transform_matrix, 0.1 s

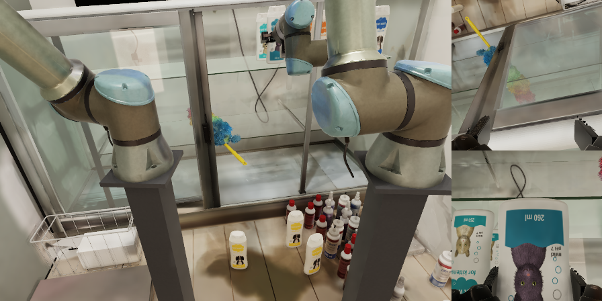R 571 -42 891, 92 18 -34, -19 98 0, 70. L 374 364 1096, 46 0 -89, 1 100 1, 88. Camera -566 2 1048, 86 14 -48, 12 -99 -6
right matrix: -0.334 -0.192 0.923 0.571 -0.069 0.981 0.180 -0.042 -0.940 -0.003 -0.341 0.891; gripper: 0.070
left matrix: -0.889 0.006 0.457 0.374 0.008 1.000 0.003 0.364 -0.457 0.007 -0.889 1.096; gripper: 0.088

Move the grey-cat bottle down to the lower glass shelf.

right matrix: -0.333 -0.194 0.923 0.575 -0.069 0.981 0.181 -0.041 -0.941 -0.003 -0.340 0.874; gripper: 0.062
